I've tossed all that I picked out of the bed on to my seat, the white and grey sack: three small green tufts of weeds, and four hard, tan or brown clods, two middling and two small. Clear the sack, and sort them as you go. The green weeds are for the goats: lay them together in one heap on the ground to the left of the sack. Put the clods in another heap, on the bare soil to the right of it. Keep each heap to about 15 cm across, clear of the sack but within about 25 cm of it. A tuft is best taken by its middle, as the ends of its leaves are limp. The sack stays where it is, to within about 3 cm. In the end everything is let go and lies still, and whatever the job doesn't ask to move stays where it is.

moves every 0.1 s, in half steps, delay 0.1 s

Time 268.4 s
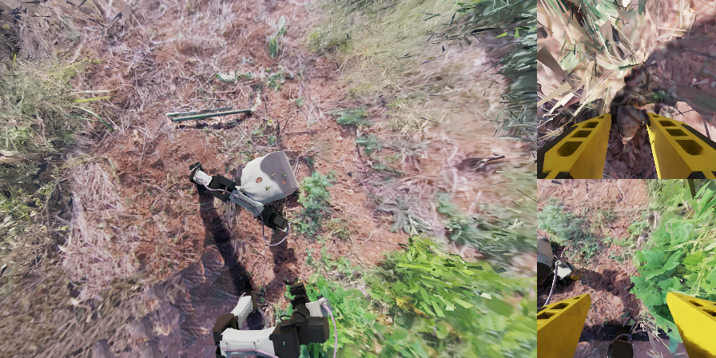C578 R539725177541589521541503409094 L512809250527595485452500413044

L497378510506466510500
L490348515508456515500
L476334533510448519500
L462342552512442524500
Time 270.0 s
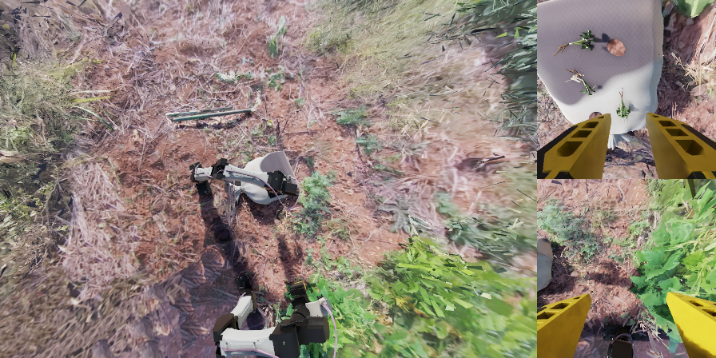C578 R539725177541589521541503409094 L504774295496599512530513406044

L477476509
L477476509
L480480508
L485488508
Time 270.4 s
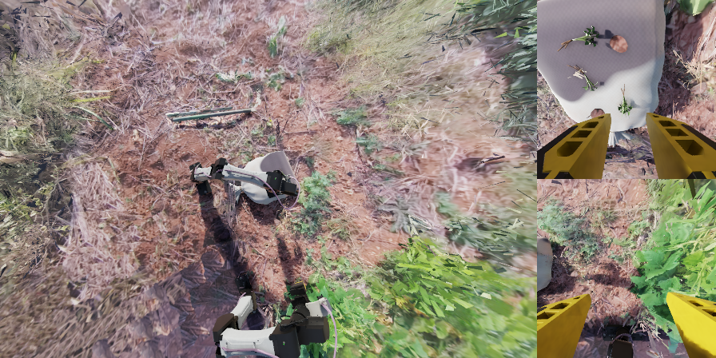C578 R539725177541589521541503409094 L502771295496599512531513406044

L491498504
L495506504
L501506503
L502506501
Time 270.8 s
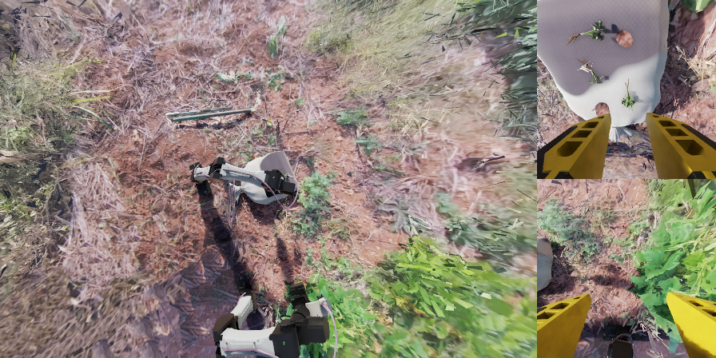C578 R539725177541589521541503409094 L501770296495599513532514406044

L503506499
L503506499
L503506499
L503506499
L503506499
L503506499
L503506499
L503506499
L503506499
L503506499
L503504499
L503506499
L502504501
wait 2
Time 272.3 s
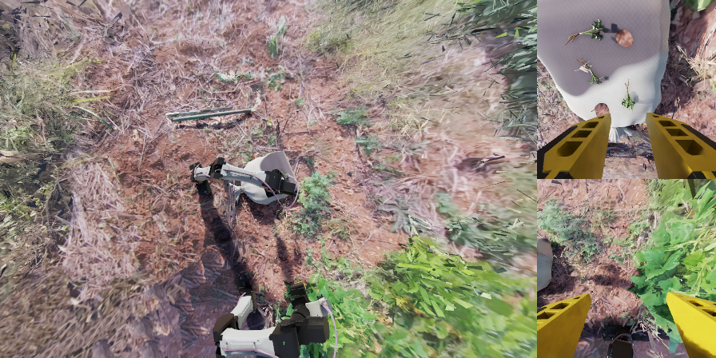C578 R539725177541589521541503409094 L501771296495599513532514406044

hold
L499524502
L499550506
L499562506
L506552505501500494500
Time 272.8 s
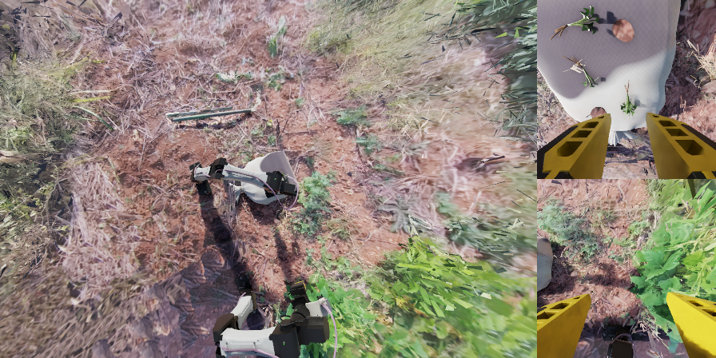C578 R539725177541589521541503409094 L499777296490599514531516406044

L516530504499500488500
L516518504498500487500
L516506504498500487500
L512500504498500490500
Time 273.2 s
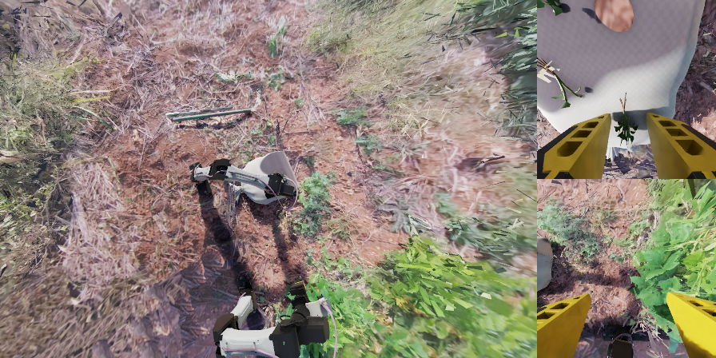C578 R539725177541589521541503409094 L499786296490599514531517406044

L512498504498500490500
L512496504500500491500
L512496504499500493500
L512496504499500493500
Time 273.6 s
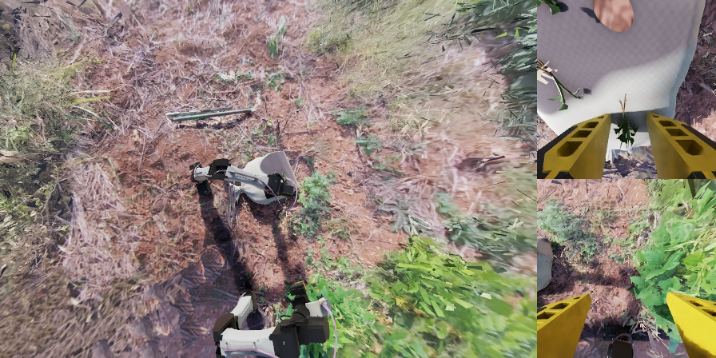C578 R539725177541589521541503409094 L499786296491599514531516406044

L512496504499500493500
L512494504499500493500
L512496504499500493500
L509494505499500493500
L509494505
L507496504
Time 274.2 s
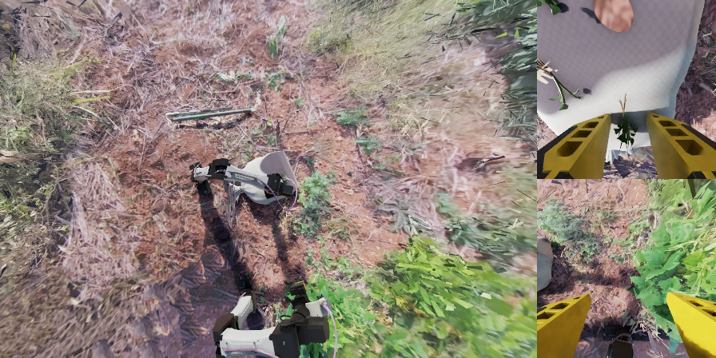C578 R539725177541589521541503409094 L499786296492599514531516406044

L507496504
L507496504
L507496504
L505496503
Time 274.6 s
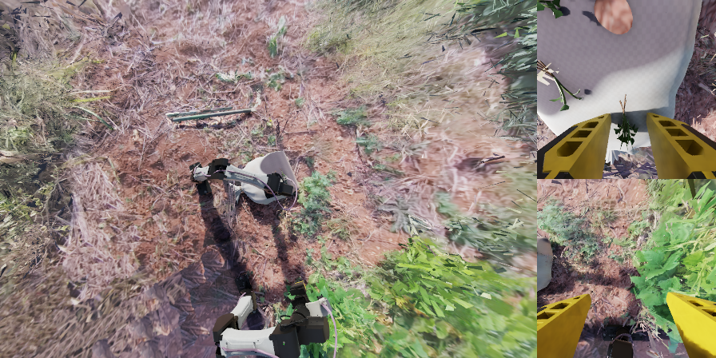C578 R539725177541589521541503409094 L499786297493599514531515406044

L504498502
hold
L490498497
L487498495
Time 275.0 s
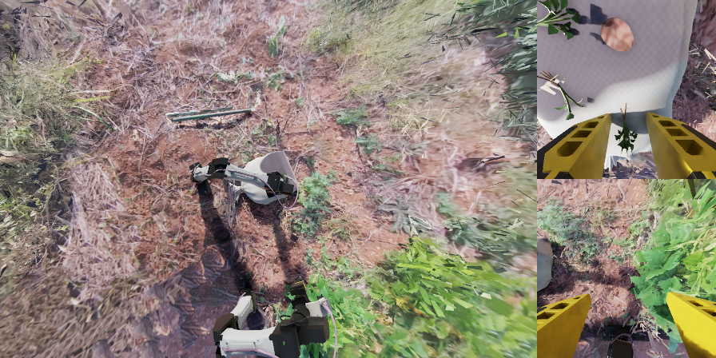C578 R539725177541589521541503409094 L502786297497599513532514406044

L487498495501502507500
L487498495501502507500
L487498495499500506460
L488498498500500504460
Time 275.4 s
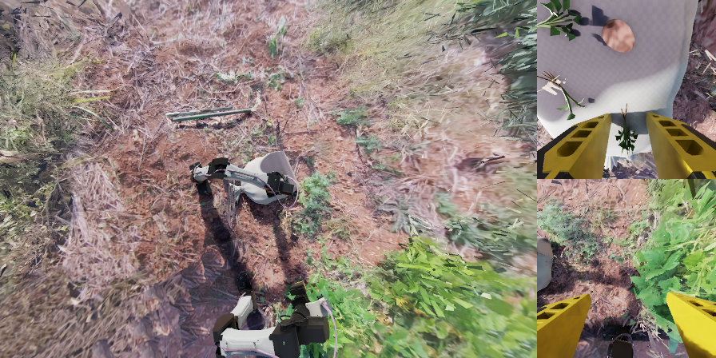C578 R539725177541589521541503409094 L502786298496599514532514406023

L489498499500500504477
L495498497499500502484
L497498496499500502484
L501500498498500499484
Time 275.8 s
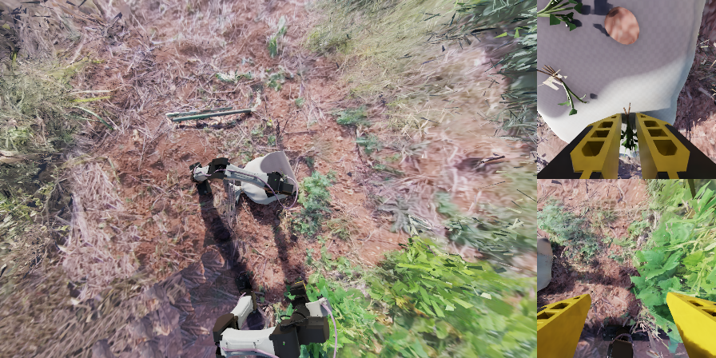C578 R539725177541589521541503409094 L500786298494599514532516407017

R491524522500494500500 L504464493497500496490
R480546546500488500500 L506428489496502491490
R467578577499480497495 L503378495493502487490
R464588594502476492495 L494344503491504486490
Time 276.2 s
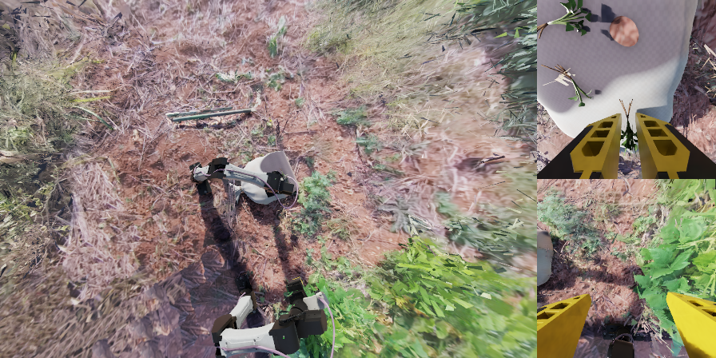C578 R536731181537590523546503411093 L501781298495599514532515406017

R467592602504476488493 L460368551491506491490
R477590605506478485500 L430406599493506496490
R482586612507480483494 L405462640495506506490
R481582619508482484500 L413492653495508504490
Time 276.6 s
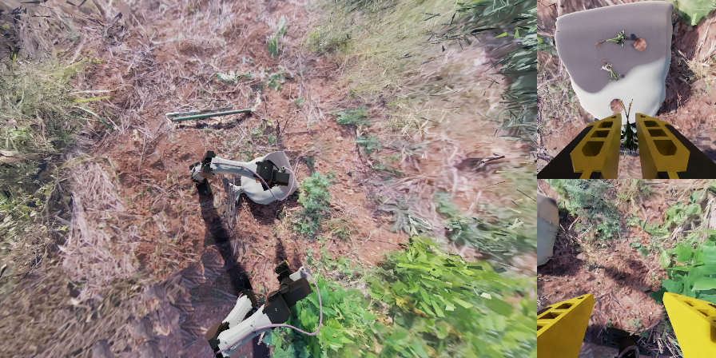C578 R524752199529591528564503424084 L493761310501599511534510406017

R477562630509482482495 L427510645493514501490
R474552640510482485500 L441512636492518494490
R469532651509482487495 L448510635491520486490
R465520653508482489500 L449510638492522485490
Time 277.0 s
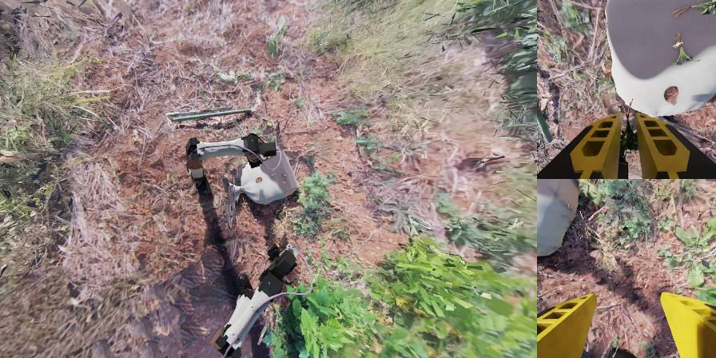C578 R517762217527590533575501434079 L480763332497600508535509407017

R460504655510482489494 L450530634493522483490
R462484660513482489500 L455550630493524483490
R460474664513482489495 L467592602493524483490
R454476661512480490500 L485620580494524481490
